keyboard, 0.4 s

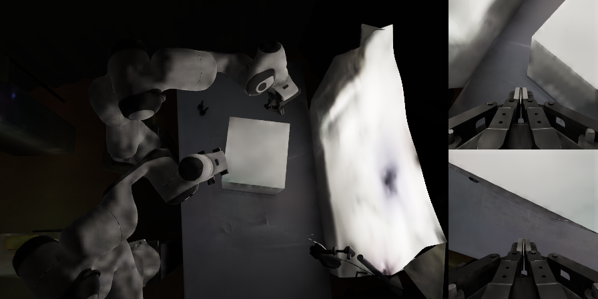R -61 1280 227, 11 98 18, 33 14 -93, 1. L 215 1274 452, 23 92 -32, -82 1 -57, 1. Camera 1499, 0 97 23, 100 0 0

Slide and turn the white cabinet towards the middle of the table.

R> d6 r3 s47 i2 q7 x1 L> x1
